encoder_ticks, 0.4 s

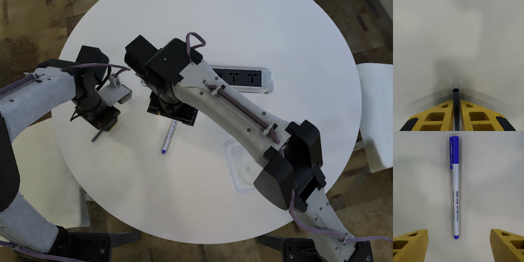R joints 49 140 136 -81 0 65, 322 60 96, 5 6 -100, -27 -96 -8, 53. L joints -10 110 70 -51 1 25, 324 255 13, -4 0 -100, -57 -82 2, 4. Camera 71 -8 725, 31 2 -95, 3 -100 -1
2602,3638,3592,1122,2049,2785,53,1935,3304,2840,1466,2056,2330,4

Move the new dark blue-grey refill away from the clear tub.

2602,3639,3595,1122,2048,2786,53,1933,3298,2840,1466,2054,2331,0
